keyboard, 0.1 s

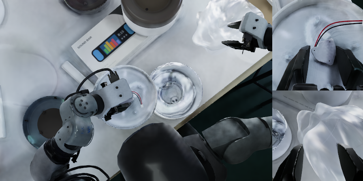R 253 792 281, -73 62 28, 34 -3 94, 42. L -30 777 105, 59 76 25, 40 0 -92, 36. Camera 987, 0 99 16, 100 0 0

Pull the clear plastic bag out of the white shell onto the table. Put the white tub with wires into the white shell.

R> d5 f7 w7 k1 e2 x32 L> d12 f1 w3 e2 x21
